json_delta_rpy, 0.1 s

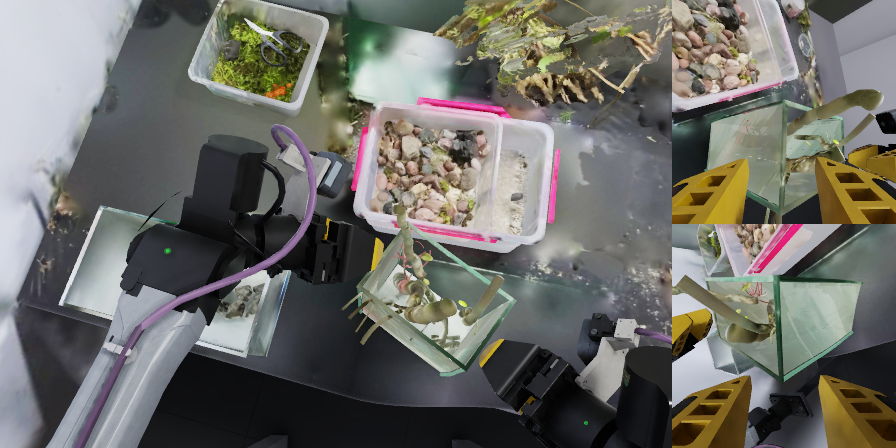R 167 -145 231, 50 50 -71, -44 -56 -71, 47. L 302 4 233, 12 -82 -56, -40 -56 73, 43. Camera 148 -6 863, 27 6 -96, 1 -100 -6

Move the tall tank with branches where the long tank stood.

{"right": {"position": {"x": 2.1, "y": 4.7, "z": -8.4}, "rotation": {"roll": 0.2, "pitch": -0.1, "yaw": 0.0}}, "left": {"position": {"x": -2.8, "y": -3.4, "z": -7.7}, "rotation": {"roll": 0.2, "pitch": -0.1, "yaw": 0.2}, "grip": 0.47}}
